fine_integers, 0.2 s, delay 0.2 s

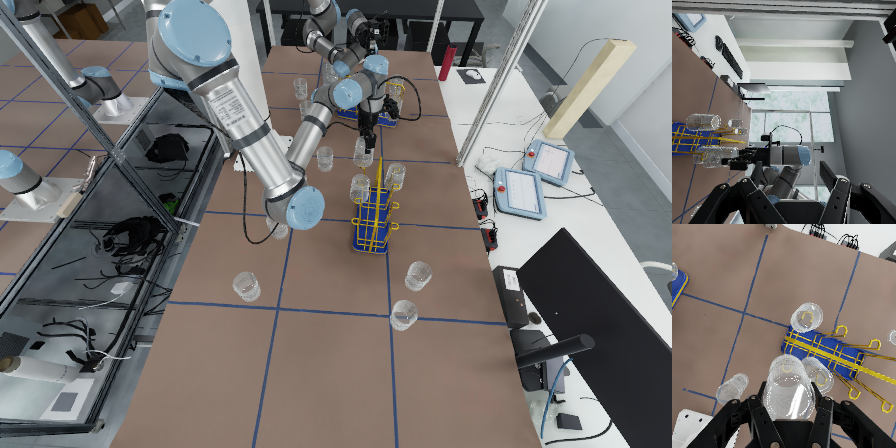R 483 -236 268, 0 -1 -100, 27 -96 1, 71. L 512 26 497, 30 -96 0, 0 0 100, 88. Camera 403 -1122 1004, -2 57 -82, 100 5 1
48331,-23613,26783,31046,4275,45,7112,51233,2558,49727,15562,2328,2386,8780

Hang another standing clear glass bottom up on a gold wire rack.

48431,-23609,25243,31090,4399,-25,3983,51257,2581,49723,15567,2338,2392,8777
